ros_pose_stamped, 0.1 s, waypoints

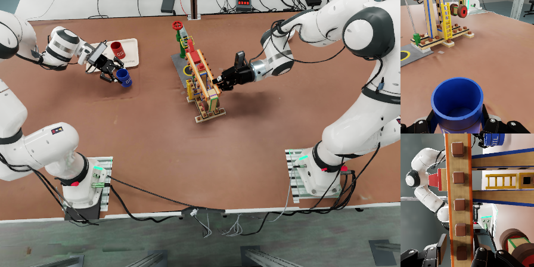R 320 -76 211, -29 96 0, -3 -1 -100, 41. L 486 378 73, -40 -76 -51, -88 47 0, 60. Camera -257 11 1030, 39 -1 -92, -5 -100 -1
right_pose: {position: {x: 0.3202, y: -0.0763, z: 0.2112}, orientation: {x: -0.702, y: -0.093, z: 0.116, w: 0.696}}
right_gripper: {position: 0.0408}
left_pose: {position: {x: 0.4860, y: 0.3779, z: 0.0729}, orientation: {x: 0.448, y: -0.744, z: 0.256, w: 0.425}}
left_gripper: {position: 0.0604}

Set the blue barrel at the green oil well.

right_pose: {position: {x: 0.3195, y: -0.0763, z: 0.2116}, orientation: {x: -0.703, y: -0.091, z: 0.118, w: 0.695}}
right_gripper: {position: 0.0398}
left_pose: {position: {x: 0.4915, y: 0.3458, z: 0.0807}, orientation: {x: 0.459, y: -0.738, z: 0.261, w: 0.420}}
left_gripper: {position: 0.0200}
